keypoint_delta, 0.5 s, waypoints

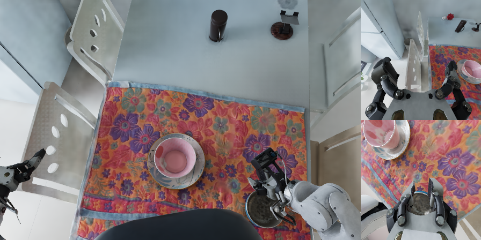R 233 899 171, -47 77 44, 81 18 56, 33. L -414 704 211, 8 29 95, 100 -4 -7, 120. Camera 1016, 0 93 38, 100 0 0

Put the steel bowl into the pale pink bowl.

R592501443503504500511496514
